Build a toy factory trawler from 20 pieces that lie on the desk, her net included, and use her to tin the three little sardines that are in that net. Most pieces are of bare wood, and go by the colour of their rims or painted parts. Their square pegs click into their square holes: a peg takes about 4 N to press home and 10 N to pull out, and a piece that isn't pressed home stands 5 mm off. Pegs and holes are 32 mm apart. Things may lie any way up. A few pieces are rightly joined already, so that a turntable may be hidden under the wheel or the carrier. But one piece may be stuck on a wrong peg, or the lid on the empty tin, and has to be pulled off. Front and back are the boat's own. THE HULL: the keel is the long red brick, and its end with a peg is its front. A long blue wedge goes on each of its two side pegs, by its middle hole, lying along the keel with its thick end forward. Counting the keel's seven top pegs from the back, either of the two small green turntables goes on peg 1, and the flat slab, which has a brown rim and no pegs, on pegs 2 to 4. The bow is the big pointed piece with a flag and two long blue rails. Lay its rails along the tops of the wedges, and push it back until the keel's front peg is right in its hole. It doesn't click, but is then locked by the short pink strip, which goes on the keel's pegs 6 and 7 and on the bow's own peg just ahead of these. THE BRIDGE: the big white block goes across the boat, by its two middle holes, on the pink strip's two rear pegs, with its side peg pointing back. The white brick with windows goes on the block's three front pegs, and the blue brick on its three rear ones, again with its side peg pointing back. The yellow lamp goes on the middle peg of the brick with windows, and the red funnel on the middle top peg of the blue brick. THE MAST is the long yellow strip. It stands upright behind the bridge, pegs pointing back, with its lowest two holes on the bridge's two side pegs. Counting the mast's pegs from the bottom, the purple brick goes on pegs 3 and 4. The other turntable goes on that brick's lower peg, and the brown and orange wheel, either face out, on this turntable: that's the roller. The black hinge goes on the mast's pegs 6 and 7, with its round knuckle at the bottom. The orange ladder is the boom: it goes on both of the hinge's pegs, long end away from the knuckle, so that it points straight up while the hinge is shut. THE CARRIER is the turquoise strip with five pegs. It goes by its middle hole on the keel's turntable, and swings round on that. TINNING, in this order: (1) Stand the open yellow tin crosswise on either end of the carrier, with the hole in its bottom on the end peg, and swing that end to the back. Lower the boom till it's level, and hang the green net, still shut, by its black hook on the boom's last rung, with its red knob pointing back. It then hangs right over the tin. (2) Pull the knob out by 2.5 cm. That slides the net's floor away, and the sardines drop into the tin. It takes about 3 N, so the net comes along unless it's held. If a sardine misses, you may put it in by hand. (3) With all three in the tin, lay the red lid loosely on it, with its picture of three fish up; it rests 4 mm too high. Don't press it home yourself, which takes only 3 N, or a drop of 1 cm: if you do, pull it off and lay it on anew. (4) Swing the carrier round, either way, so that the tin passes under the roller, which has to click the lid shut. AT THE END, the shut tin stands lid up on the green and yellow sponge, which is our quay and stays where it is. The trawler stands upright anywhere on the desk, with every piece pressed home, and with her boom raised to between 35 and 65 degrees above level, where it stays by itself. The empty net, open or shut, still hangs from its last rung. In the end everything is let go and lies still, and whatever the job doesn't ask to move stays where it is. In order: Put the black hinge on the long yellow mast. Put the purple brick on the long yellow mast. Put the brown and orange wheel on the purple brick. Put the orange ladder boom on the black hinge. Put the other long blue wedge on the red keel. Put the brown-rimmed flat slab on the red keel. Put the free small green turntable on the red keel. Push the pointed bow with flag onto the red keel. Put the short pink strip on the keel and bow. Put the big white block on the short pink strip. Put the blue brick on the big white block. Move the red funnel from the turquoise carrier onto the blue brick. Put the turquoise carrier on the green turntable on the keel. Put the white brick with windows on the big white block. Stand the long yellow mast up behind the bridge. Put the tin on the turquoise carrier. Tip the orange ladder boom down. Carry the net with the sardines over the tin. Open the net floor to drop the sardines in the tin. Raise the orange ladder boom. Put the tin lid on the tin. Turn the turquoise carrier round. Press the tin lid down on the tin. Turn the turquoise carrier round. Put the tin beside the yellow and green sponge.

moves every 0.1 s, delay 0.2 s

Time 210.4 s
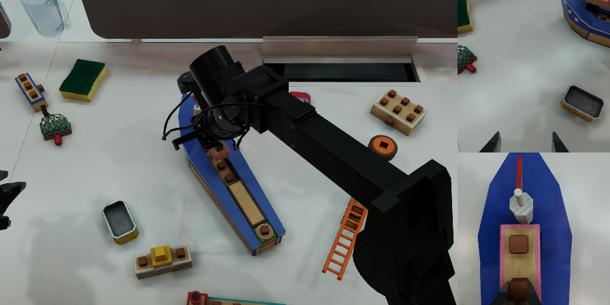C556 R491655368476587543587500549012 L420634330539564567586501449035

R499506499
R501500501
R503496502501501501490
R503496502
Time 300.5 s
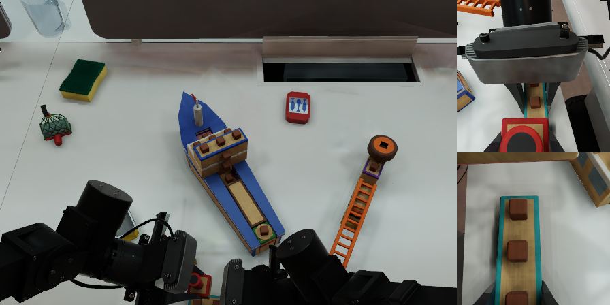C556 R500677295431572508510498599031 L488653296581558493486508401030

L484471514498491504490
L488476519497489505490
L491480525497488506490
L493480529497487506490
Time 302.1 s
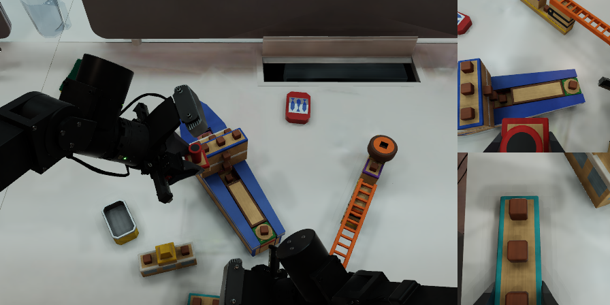C556 R500677295431572508510498599031 L489632338569569522532498405030

L510508537501491502490
L510508533501492502490
L509509529501493502490
L504504519501495501490
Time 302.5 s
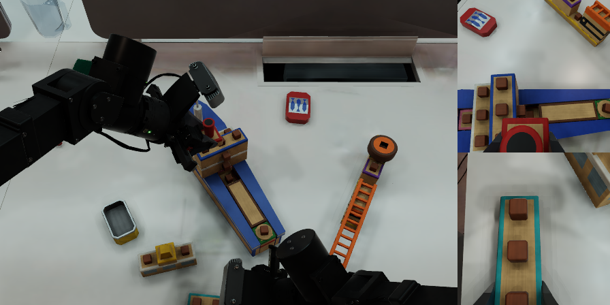C556 R500677295431572508510498599031 L493635352566570527540498409030

L503505514502496501490
L503507513502496501490
L503508513502496501490
L502507512502496501490
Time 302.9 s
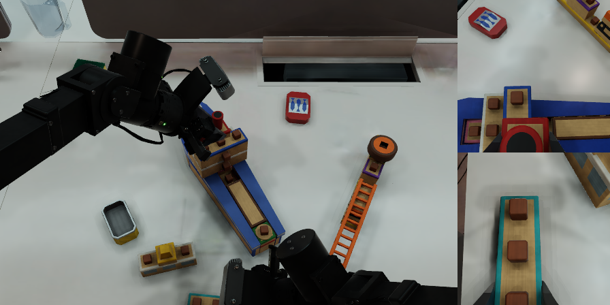C556 R500677295431572508510498599031 L496639357564571529544497410030

L500502510503497501490
L499502507503498501490
L498503505502498501490
L498506504
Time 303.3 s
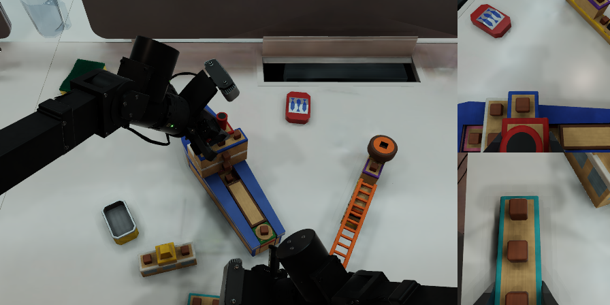C556 R500677295431572508510498600031 L497642360564571531546498411030

L498507504
L497505502
L496502501501499501490
L496500501
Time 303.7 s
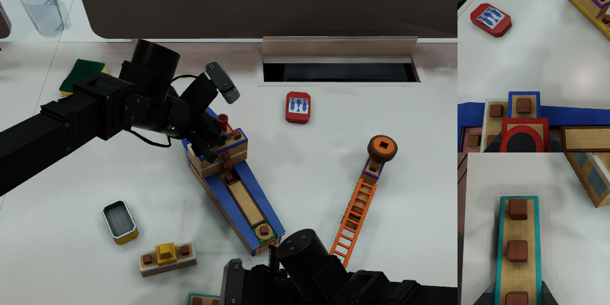C556 R500677295431572508510498600031 L497644360564571531546498411030

L496497502
L496497502
L497497503
L497497502
L497497502
L497497502
L497496502
L497496502
L497496502
L497496502
L497496502
L497497502
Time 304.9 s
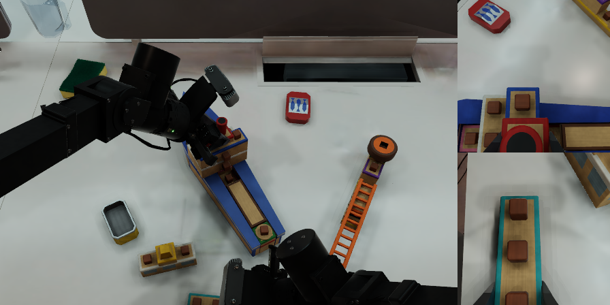C556 R500677295431572508510498600031 L497645360563571531546498411030

L498499502
L499500502
hold
hold
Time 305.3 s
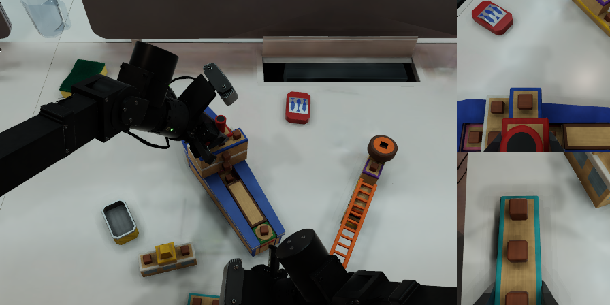C556 R500677295431572508510498600031 L496644360563571532546498411030

L499502501
L500503502501501501490
L500504502
L500505502
L500505501
L500504501
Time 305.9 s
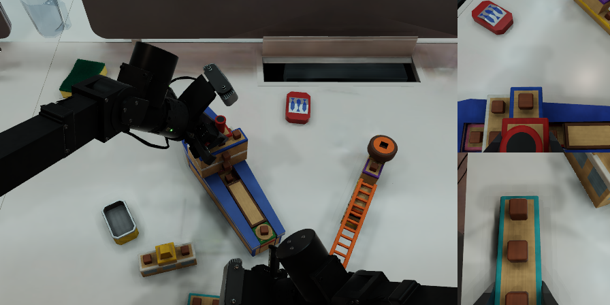C556 R500677295431572508510498600031 L496645360563571532546500411030

L500503501
L501502501
L500503501
L500503501
L501502501
L501502501
L500502501
L500503501
L501502501
L501502501
L500503501
L500502501
L501502501
L501502501
L500502501
L500503501
L500503501
L501502501
L501502501
L501502501
L500503501
L500502501
L501502501
L501502501
L500502501
L499504500
L499505499499499500490
L498506499
L498505499
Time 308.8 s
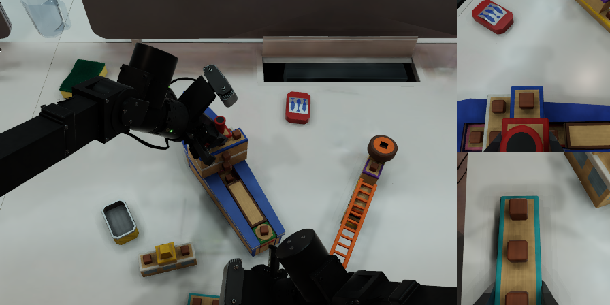C556 R500677295431572508510498600031 L496645360563571532546499411030

L499503500
L499503500
L499504500
L499504499
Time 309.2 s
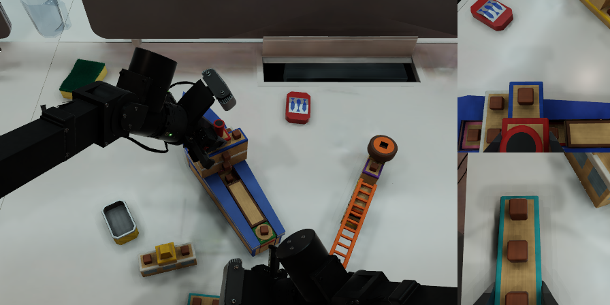C556 R500677295431572508510498600031 L496647360563571532546500411030

L499505499
L499506499
L499506499
L499507498
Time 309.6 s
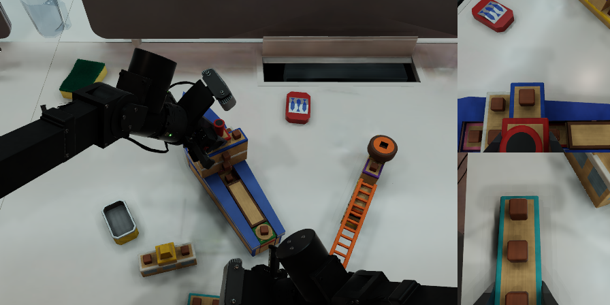C556 R500677295431572508510498600031 L496647360563570533546500411030

L500507499
L501506499
L500511499497500502490
L500515499496499503490
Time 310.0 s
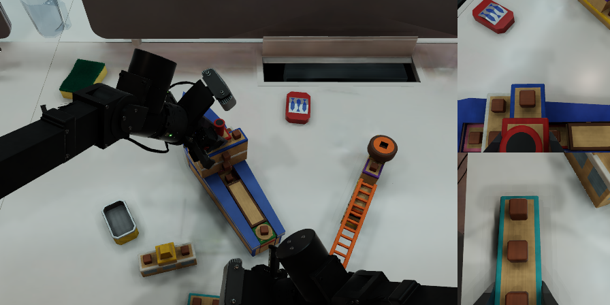C556 R500677295431572508510498600031 L496647360564570533546500411030

L495522495494498505490
L492523493493498507490
L488529490491497509490
L485536487489497511490
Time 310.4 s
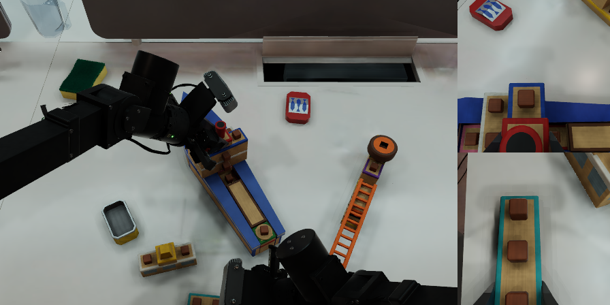C556 R500677295431572508510498600031 L496649360563571532546500411030

L486533487490497510490
L486531487490497509490
L486531487490497509490
L486530487490497509490
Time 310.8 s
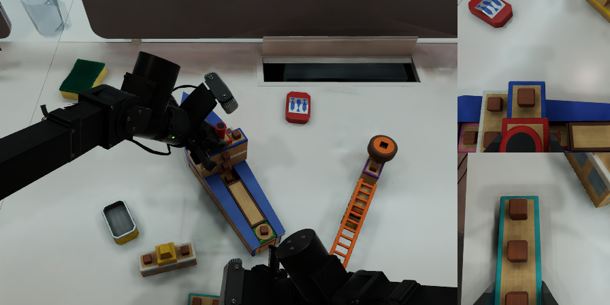C556 R500677295431572508510498600031 L496649360562571532546500411030

L491522491493498506490
L494513495495499504490
L498505498498499501490
L501498501500500499490
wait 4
L500500500499500499522
L501500500499500499522
L501500500500500500518
hold
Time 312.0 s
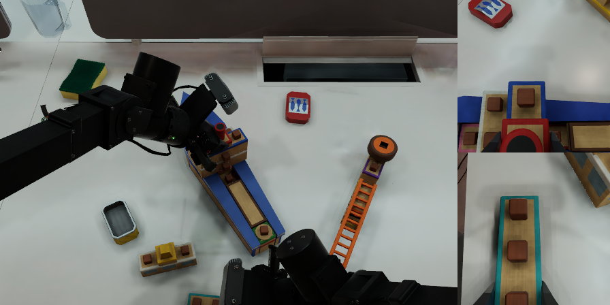C556 R500677295431572508510498600031 L496649360563571532546500411040

L501501499
hold
L501501499
hold
hold
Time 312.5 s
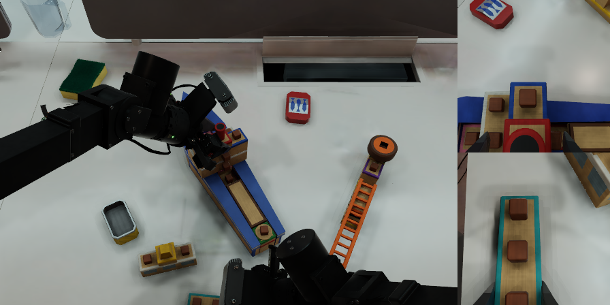C556 R500677295431572508510498600031 L496649360563571532546500411051

hold
hold
R499491501 L495495497
R498483501 L491489495
R499469507501505501490 L479479490
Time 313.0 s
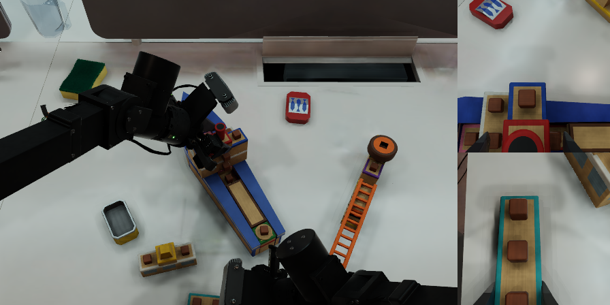C556 R501677295431572508510499599031 L496649360562571532546500411051

R498457513502509503490 L470474486501498499500
R497457519503512505490 L465479483500497499500
R498467519502513505490 L466486483500495499500
R499472519502513505490 L466491483500495499500
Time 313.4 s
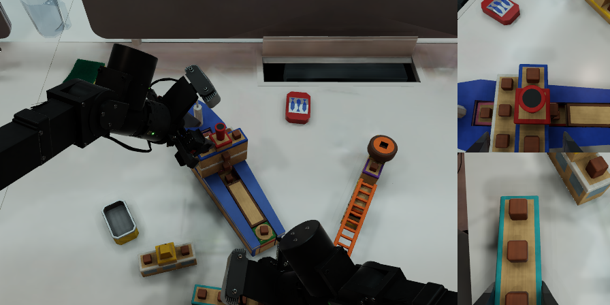C556 R503667297435575514520498598031 L486640356561571535549501413051

R497476516503509505490 L477494488500497498500
R496476517503510506490 L477495489500496498500
R497476519503512506490 L473496486500495498500
R498473522503514506490 L466494486502493498500
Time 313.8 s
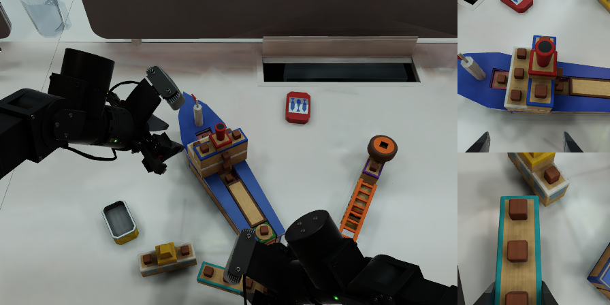C556 R505663301438576522532499595031 L476638352559571539554501416051

R496476517503509506490 L477495491502496498500
R496478517503509506490 L478497491501496498500
R497478519503511506490 L473497488501495498500
R498476523504514506490 L466496486501493498500
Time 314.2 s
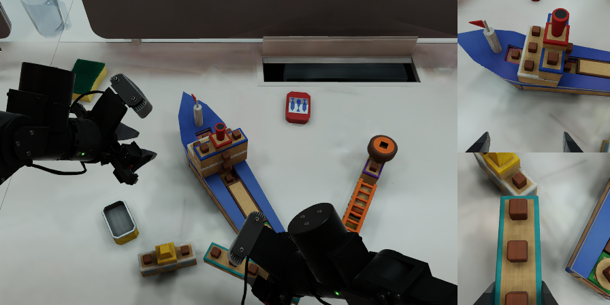C556 R507660305442576530545499589031 L465637348556570545561501421051

R496478518504510506490 L477497489501495498500
R496480517504510506490 L478499488500495498500
R497479519504511506490 L472500487501494498500
R498478522504513506490 L465499485501493498500
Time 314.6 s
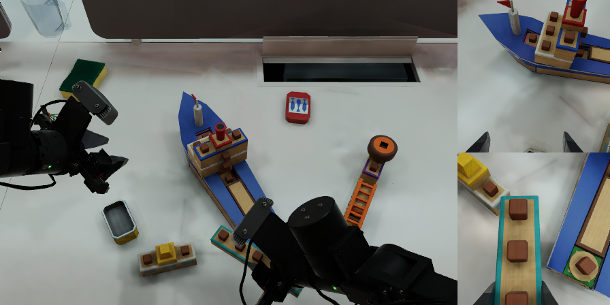C556 R509657310448576539559499581031 L453635343553568551569502427051

R496480518504509506490 L478500489500496498500
R497483518503510506490 L479500489500496498500
R498484519503512506490 L473500487501495498500
R499482522504514506490 L466500484501493498500
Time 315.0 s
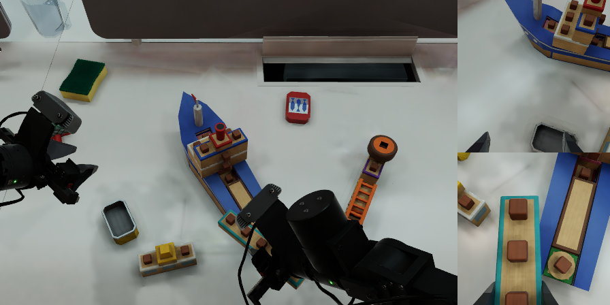C556 R511655314454576546569499572031 L442635339548567557575502434051

R496483518504510506490 L479501489500496498500
R497486519504511506490 L480502487500496498500
R497488520504512506490 L476501486500496498500
R498488521505512506490 L475501485500495498500
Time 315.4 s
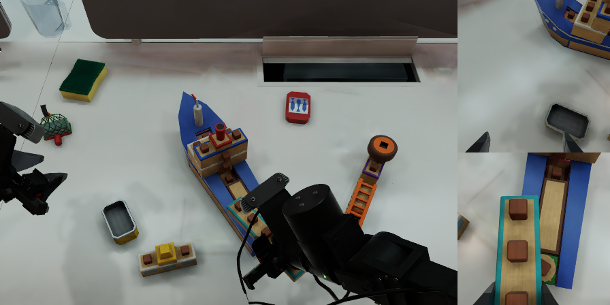C556 R513655318460576552578499562031 L432634336544565562581502441051

R495485518505508506490 L487502490
R494491516505507506490 L492501492500499498500
R494496516505507506490 L492500494501499498500
R495499515505506506490 L491500494
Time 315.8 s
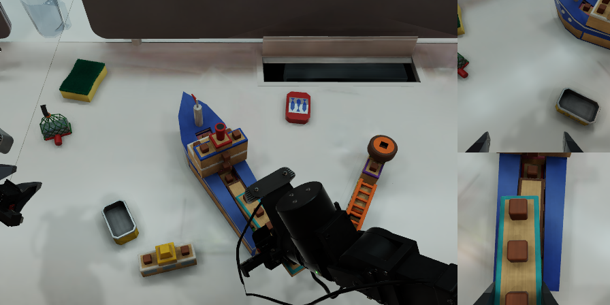C556 R515656322468576556585498552031 L423634332540565565584502447051

R494497513505505506490 L494501495500500498500
R493491512505503506490 L498501497
R492491510505502506490
R492492509505501506490 L502500500500500498500
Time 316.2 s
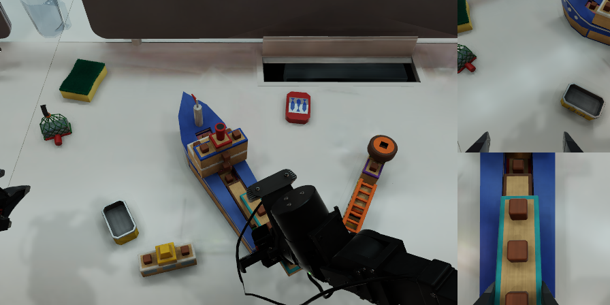C556 R516660324472576558589498546031 L420634330538564566586502449051

R492494509505500506490 L501499501
R491494509505500506490 L501499502
R492493508505500505490
R492491506504499505490
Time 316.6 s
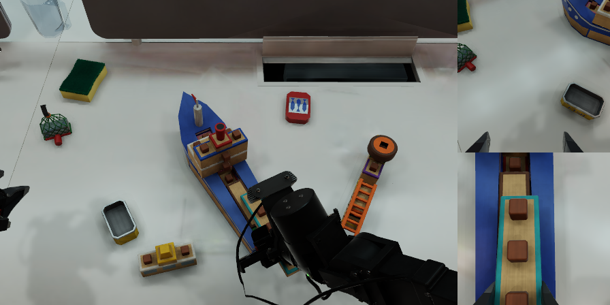C556 R515662325471575560589499545031 L419634330538564566586501449051

R492490504503498504490 L501499501
R492490504503498504490 L501499501
R492491504502498504490
R492490504502498504490
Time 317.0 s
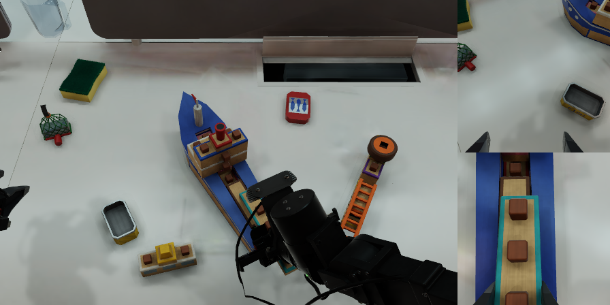C556 R515662325471574561589499545031 L419634330539564566586501449051

R492490504502498504490
R492490504503498504490
R492491504503498504490
R492490504503498504490
R492490504503498505490
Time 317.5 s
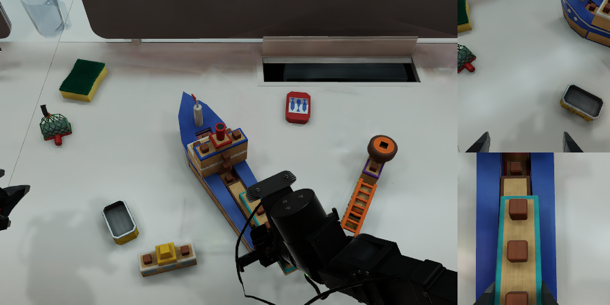C556 R515662325471574560589498545031 L420634330539564566586501449051

R492491504503499505490
R492490504503499505490
R492490504502499504490
R492490504503498504490
R493491504503498504490
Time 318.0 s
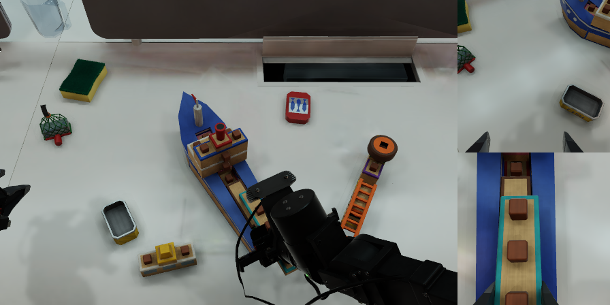C556 R515662325471574560589498545031 L420634330539564566586500449051

R492491504503499505490
R492490504503499505490
R493490504502499504490
R493491504502499504490
